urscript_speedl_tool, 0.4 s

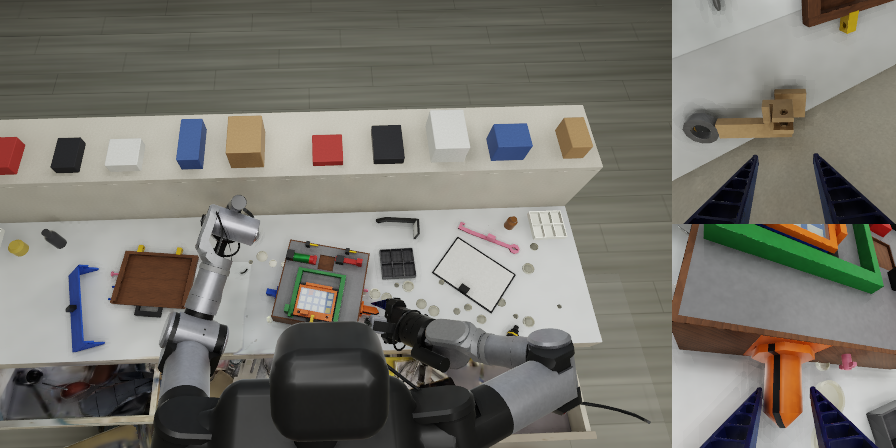R 114 1311 333, -61 67 43, 15 -43 89, 39. L -324 1214 552, -33 89 33, -90 -40 18, 46. Camera 1341, 1 91 42, 100 -1 0

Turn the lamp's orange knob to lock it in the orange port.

speedl(in_tool([-0.001, -0.001, -0.001, -0.49, 0.00, -0.46]), a=5) # right
rq_move(159) # right
speedl(in_tool([0.000, 0.000, 0.000, 0.00, 0.00, 0.00]), a=5) # left
rq_move(139) # left
